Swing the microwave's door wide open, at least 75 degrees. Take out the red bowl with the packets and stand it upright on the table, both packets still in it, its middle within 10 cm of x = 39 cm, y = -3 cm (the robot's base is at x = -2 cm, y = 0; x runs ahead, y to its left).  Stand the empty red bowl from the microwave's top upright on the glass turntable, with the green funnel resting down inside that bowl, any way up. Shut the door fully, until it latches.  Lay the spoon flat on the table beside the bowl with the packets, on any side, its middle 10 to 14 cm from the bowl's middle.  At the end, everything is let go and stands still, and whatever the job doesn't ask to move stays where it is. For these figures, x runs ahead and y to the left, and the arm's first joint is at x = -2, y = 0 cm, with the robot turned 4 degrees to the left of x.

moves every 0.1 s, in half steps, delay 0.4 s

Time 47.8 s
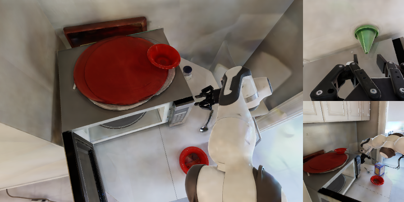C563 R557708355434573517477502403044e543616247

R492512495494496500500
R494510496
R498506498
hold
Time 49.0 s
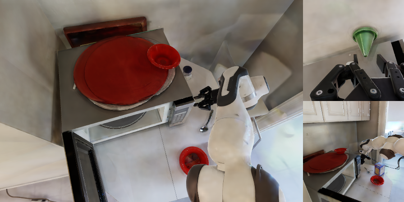C563 R556710355433573513480499402044e544620248

R454550503500478498507
R466544506502482498500
R472542506502486498500
R478534506504488498500
R482528505504490500500
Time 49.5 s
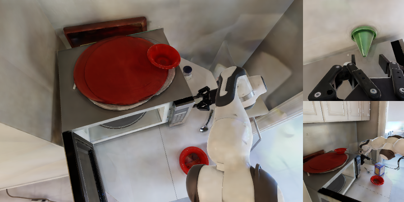C563 R551714354432573508486498401052e545623249

R482524503504492500500
R486520503504492500500
R488520503504494500500
R488518505504494500500
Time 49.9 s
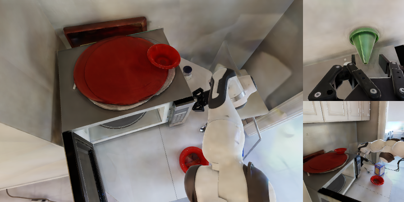C563 R547719355432573505490498401052e545627249

R488518505504494500500
R488518505504494500500
R492514505504494498500
R496510504506496498500
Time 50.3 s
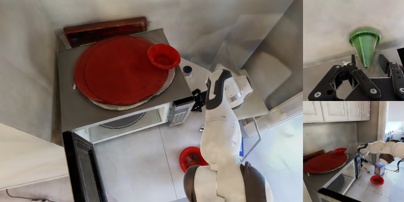C563 R544721355432573504492497400052e544630249

R500506506506496498500
R500504506
R500504506
R502504504
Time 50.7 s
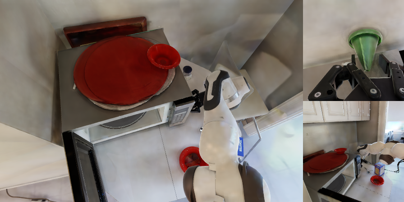C563 R543723355432573503493497400052e544631250

R502506504
R502506504
R502506504
R502504504
hold
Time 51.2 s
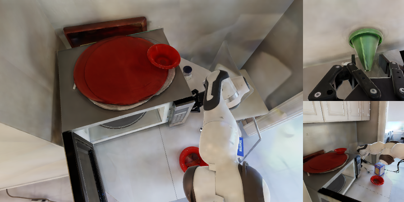C563 R543722355432573503494498400052e544631250

hold
R498500502500502500460
R498500500500502500460
R496500500498502500460
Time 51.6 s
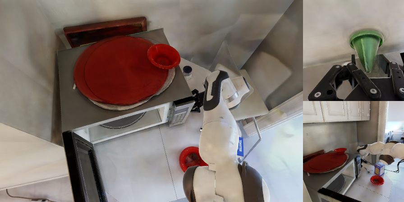C563 R543723355432574503495500400052e544631250

R496500500498500502460
R498500500498502502463
R500498500498502502463
R500498500498502502463
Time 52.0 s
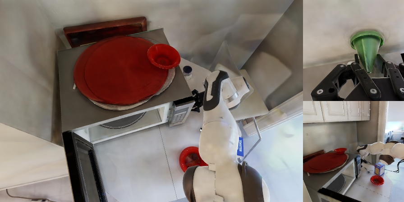C563 R543723355433574504495500400037e544631250

R500498500
R500498500
R500498500
R500498500
R500500498
hold
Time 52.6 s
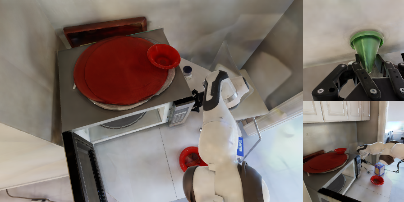C563 R543723356433574504494500400037e544631250

hold
hold
hold
hold
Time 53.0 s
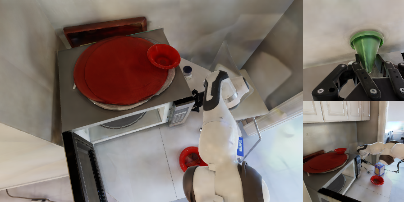C563 R543723356432574504494499400037e544632250

R518484499500506500490
R536470497500514500490
R546430501500520500490
R550392502502526500490
R540352503502528500490
R530328502502530500490
R510320495500530500490
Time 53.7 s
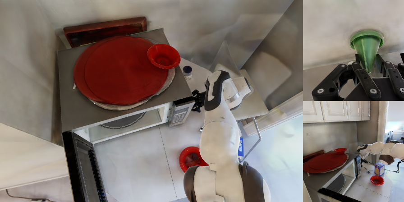C563 R547722356433574506490498401037e545629249

R495322488500528502490
R485330483498528502490e454350449
R484336479498528502490e460358443
R486340479498526500490
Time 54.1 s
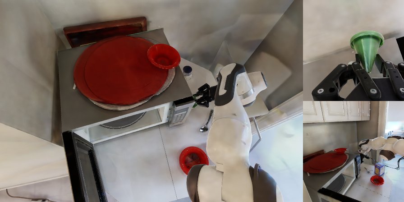C563 R555701359435574515477500403037e544617247

R486340479500526500490
R486342479498526500490
R488346479498526498490
R487348481498528498490
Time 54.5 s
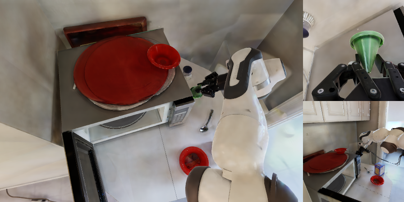C563 R554673361436573524464500407037e540600242

R483350485498528498490
R468356496498530498490
R456360505498532498490e474428438
R441394516500530498490e470442450
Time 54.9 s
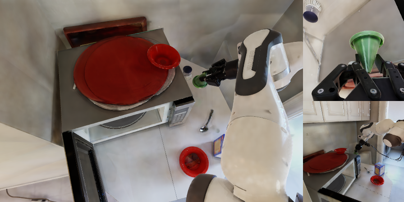C563 R553649362439573532453499412037e537589235

R431424523500526498490
R424448529500524498490
R445474520498516496490
R444490524498516496490
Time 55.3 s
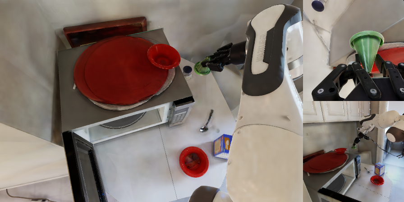C563 R547628365444573540441499420037e533582230

R442500530500516496490
R436504537500516496490
R444508532500514494490
R450510532500512494490
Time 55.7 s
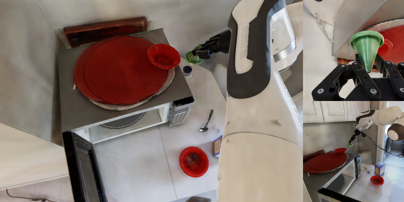C563 R536623369447573544434498425037e529580228

R462510529500512494490
R468508526500510494490
R474506524502510494490
R477506522502508494490
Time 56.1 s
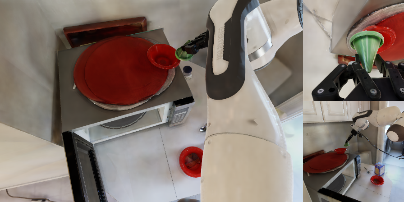C563 R527623374449572547430497429037e526581229

R481504519502508494490
R485504517502506494490
R487504515502506494490
R487504515502506494490
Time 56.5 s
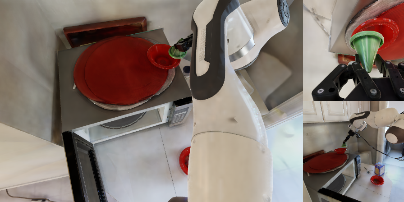C563 R522623377451573548428497431037e524583230

R487504515502506494490
R491502513502506494490
R495502508502504494490
R500502506502504494490
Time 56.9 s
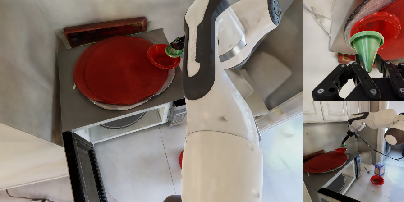C563 R519624379452573549427497432037e522584231

R502502504502504494490
R504502504502504494490
R504502504502504494490
hold
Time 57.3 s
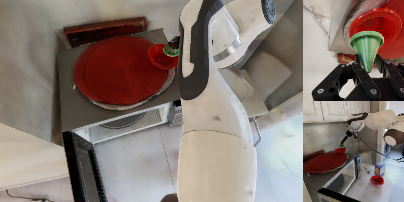C563 R518624379452573549426497432037e522585231

hold
hold
hold
R502500496
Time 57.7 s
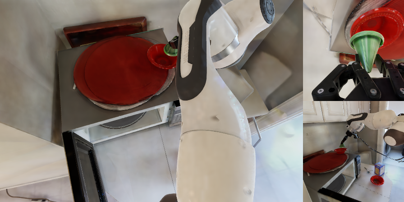C563 R518624380454574550425499434037e522585231

R502500496
R502500496
R502500496
R502498496
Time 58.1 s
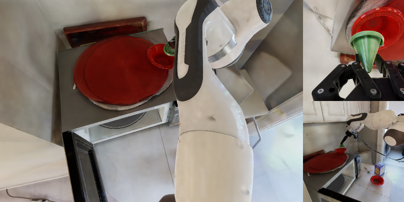C563 R518624380456574550425500434037e521585231

R500498496
R500496496
R500496496
R472506494
R443516490
R425524489
R437520490
R461532493
R488536495
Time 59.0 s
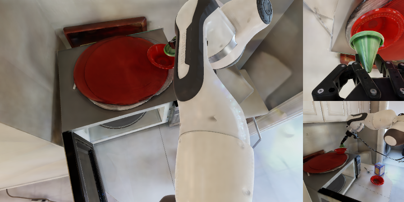C563 R515625380455574550425499434037e520584230

R504540496
R506538498
R502532498
R498524500
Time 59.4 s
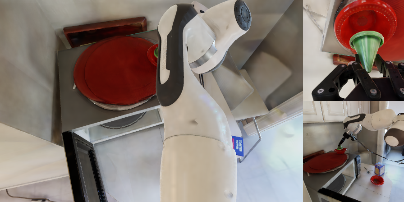C563 R508630379455574550425499434037e516584229

R494520500
R494518502504496500490
R494518502506496502490
R496518504506496502490
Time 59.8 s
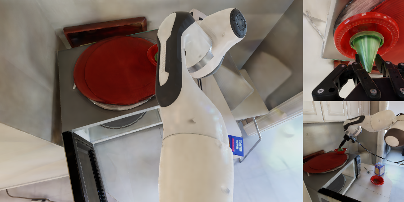C563 R509635378456575550424498435037e516584229

R496512504506496502490
R496504504504496502490
R496498506506496502490
R496498506504496502490
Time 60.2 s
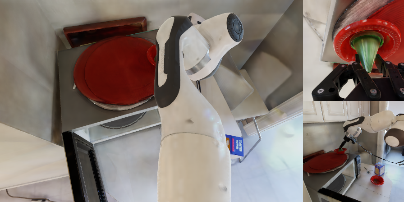C563 R509638378456575549424499435037e515584229

R496498506504496502490
R496498506504496502490
R496498506
R498500504
R500502504
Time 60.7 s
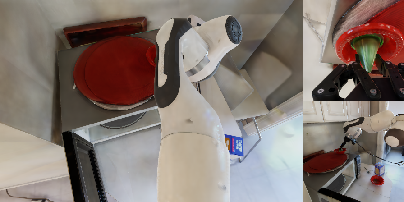C563 R508638378456575550424499434037e515584229

R502504502
R502504502
R504504502
R502504502
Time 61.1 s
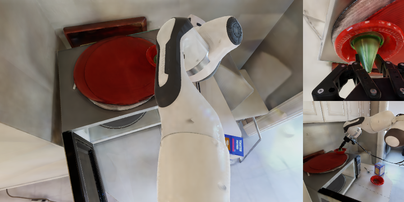C563 R508638378455574550425499434037e515584229

hold
hold
hold
hold
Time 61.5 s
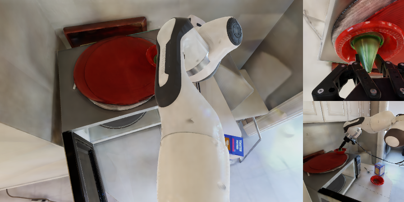C563 R508638378455574550425499434037e515584229

R498498502500500500514
R498498502500500500511
R498498502500500500511
R498500502500500500506
hold
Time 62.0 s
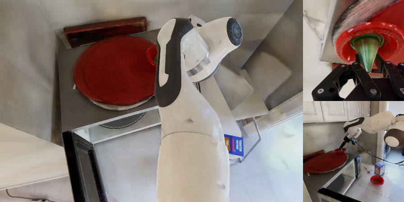C563 R508638378455574550425499434039e515584229

hold
hold
hold
hold
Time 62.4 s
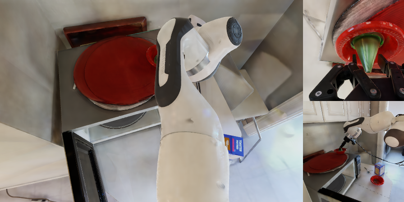C563 R508638379455574550425500434048e515584229

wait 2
R520470477500504504500
R541440455498508506500
R548442448497520514500
R546456443494530525500
R534484445492536533500
R527506456492542535500
R523520462492544535500
R522524464492546535500
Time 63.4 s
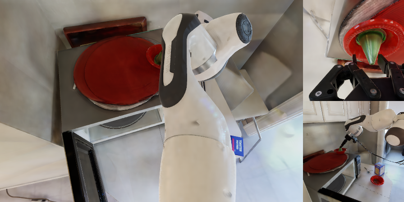C563 R515631376456572554420496440048e516580225

R522522464492546535500
R522518464492546535500
R524516464492546535500
R523516462492546535500
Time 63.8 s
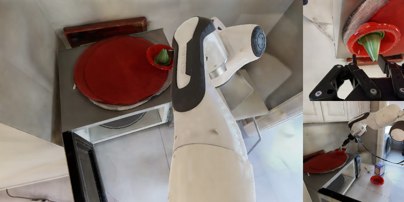C563 R519632374457567560412483456048e516576221

R522520466492546535500
R518526471492544533500
R505532486494534525500
R494536496495522516500e504498500
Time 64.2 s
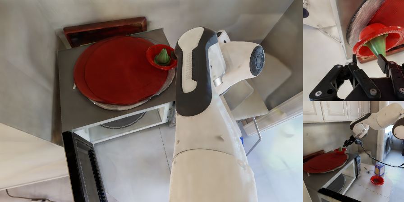C563 R524634373461562569408466479048e515574218

R486534505497514510500e505504508
R487534511496510506500
R493530515498508504500
R495524518498508504500
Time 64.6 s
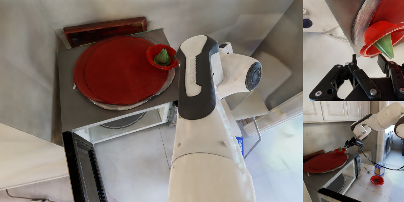C563 R525637372465559573411456493048e515573217

R497520520498508502500
R497520520498508502500
R495520520500508502500
R495518518500506502500
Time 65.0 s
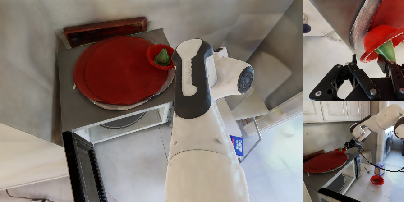C563 R524640373465559573412454494048e515574219

R499516514500506500500
R501510510
R503508508
R502506506
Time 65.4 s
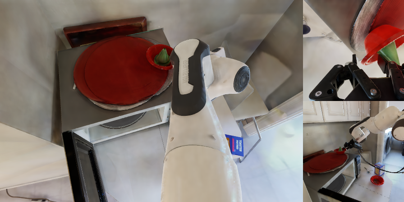C563 R523642376465559573412453496048e514576221

R502506504
R502506504
R500504502
hold
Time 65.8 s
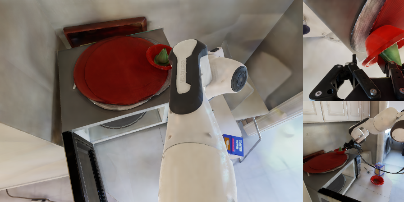C563 R523643377466559573412453496048e514577221

hold
R500498498500500500460
R500500498498500500460
R500500498498500500460
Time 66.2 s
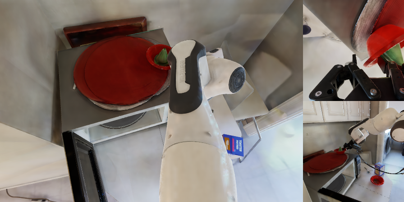C563 R523644377467558574412453498048e514577222

R500500498500498500464
R500500498500498498474
R500500498500498498482
R500500496500498498482
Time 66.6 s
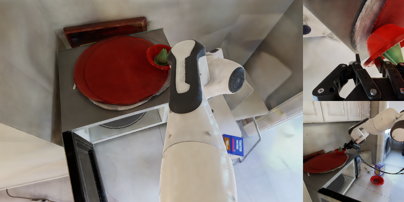C563 R523644377467558574412452498026e514577222

R500500496500498500482
hold
hold
hold
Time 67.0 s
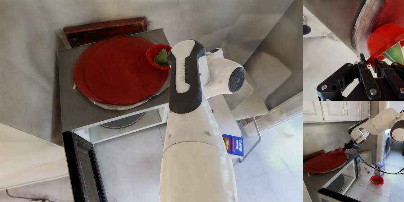C563 R523643377467558574412452498018e514577222

hold
hold
hold
hold
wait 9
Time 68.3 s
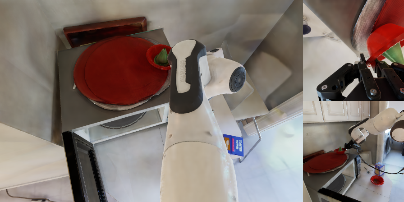C563 R523643377466558574412453497018e514577222

hold
hold
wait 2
R503478490
R504454478
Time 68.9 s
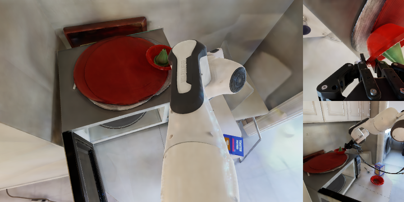C563 R523643376466558574412452497018e515575220

R502452448500496500490
R499454422500492500490
R496468416498490500490
R495480402498488500490
R495490396498486500490
R494494390498484502490
R496494412500488502490
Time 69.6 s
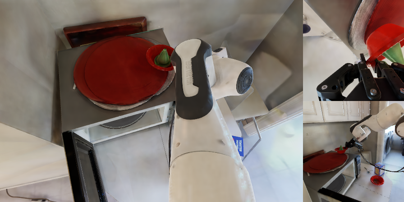C563 R523638368463558572412453493018e518570214

R496492410500488502490
R498492408500488500490
R497492400500486500490
R502492420500492500490
